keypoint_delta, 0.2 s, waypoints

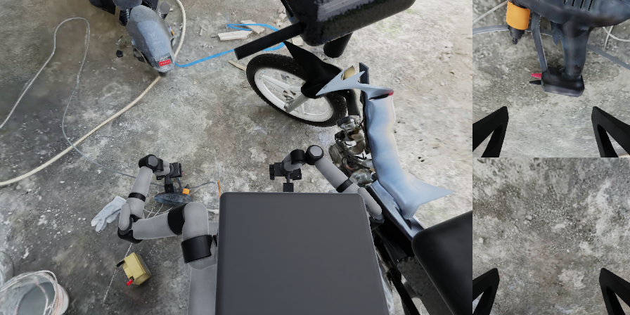R 218 1118 509, 0 100 -1, -100 0 0, 89. L -322 1230 580, -4 97 22, -99 -1 -17, 75. Camera 1407, 0 88 48, 100 0 0

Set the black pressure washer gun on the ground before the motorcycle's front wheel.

L464538510498501499506499501
